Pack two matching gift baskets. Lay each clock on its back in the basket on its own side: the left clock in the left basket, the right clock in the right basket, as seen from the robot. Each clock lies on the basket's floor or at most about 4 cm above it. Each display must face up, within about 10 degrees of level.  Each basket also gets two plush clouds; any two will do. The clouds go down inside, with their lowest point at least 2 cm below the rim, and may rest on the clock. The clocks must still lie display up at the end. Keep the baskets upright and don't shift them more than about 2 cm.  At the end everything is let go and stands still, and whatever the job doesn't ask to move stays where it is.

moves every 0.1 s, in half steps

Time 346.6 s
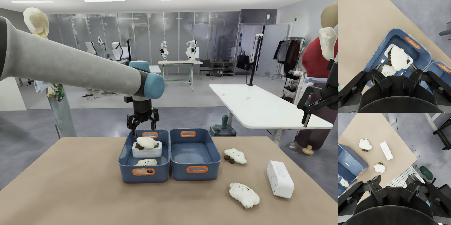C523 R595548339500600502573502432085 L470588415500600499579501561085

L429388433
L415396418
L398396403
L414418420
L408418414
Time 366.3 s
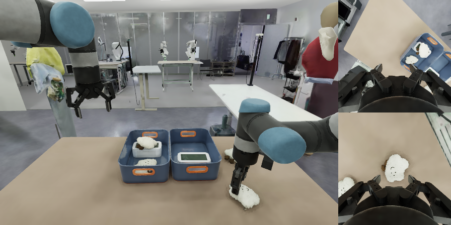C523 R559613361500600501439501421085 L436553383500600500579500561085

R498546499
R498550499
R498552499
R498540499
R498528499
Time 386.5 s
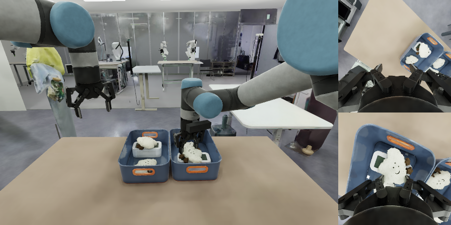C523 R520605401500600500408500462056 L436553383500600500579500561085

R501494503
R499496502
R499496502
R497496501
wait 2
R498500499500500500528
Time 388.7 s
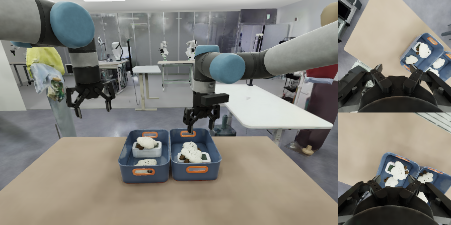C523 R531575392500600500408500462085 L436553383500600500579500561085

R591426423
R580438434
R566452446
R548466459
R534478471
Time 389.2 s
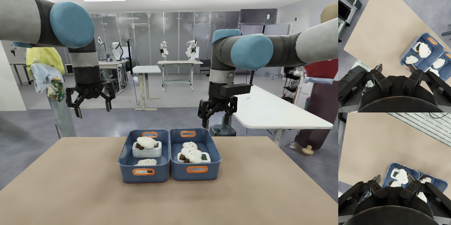C523 R541566383500600500408500462085 L436553383500600500579500561085

R521488481
R514496488
R509500493
R506502496
R505502498
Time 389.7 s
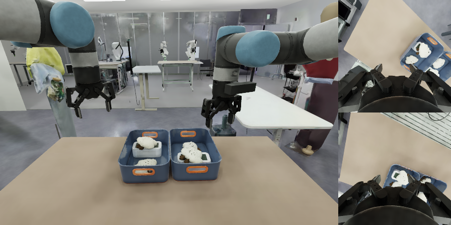C523 R543565381500600500408500462085 L436553383500600500579500561085

R503502499
hold
hold
hold
hold
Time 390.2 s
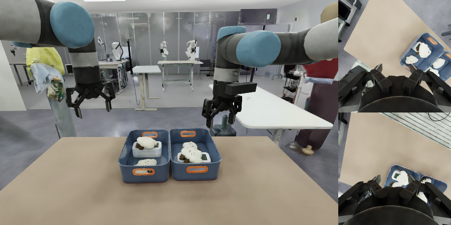C523 R544565381500600499408500462085 L436553383500600500579500561085

hold
hold
hold
hold
hold
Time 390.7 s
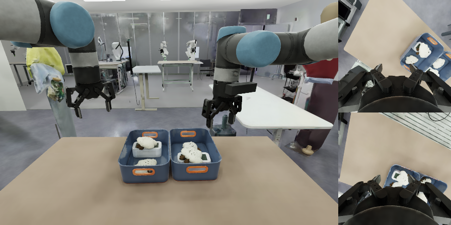C523 R544565381500600499408500462085 L436553383500600500579500561085

hold
hold
hold
hold
hold
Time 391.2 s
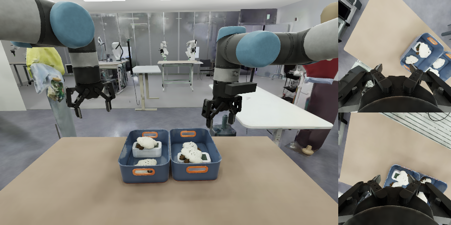C523 R544565381500600499408500462085 L436553383500600500579500561085

done
